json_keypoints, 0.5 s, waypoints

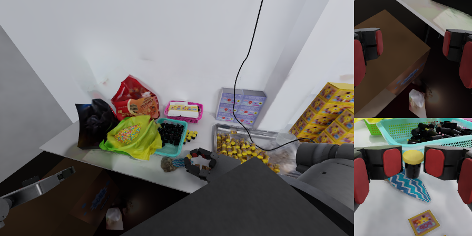R 493 -276 91, 87 39 -30, 42 -91 3, 6. L 707 428 104, 73 3 -68, 2 -100 -1, 106. Base. Head -27 38. Camera 127 -28 756, 70 -34 -63, -45 -89 -2
{"right": {"points": [388.9, -323.0, 126.5, 487.7, -263.8, 90.5, 498.8, -287.7, 91.3]}, "left": {"points": [619.2, 425.2, 185.8, 708.5, 365.3, 103.3, 705.4, 491.3, 104.8]}, "base": [0.0, 0.0, 0.000], "head": [-0.471, 0.664]}

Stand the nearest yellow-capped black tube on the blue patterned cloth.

{"right": {"points": [327.2, -288.8, 117.1, 415.2, -215.7, 79.2, 428.0, -234.7, 79.2]}, "head": [-0.470, 0.662]}
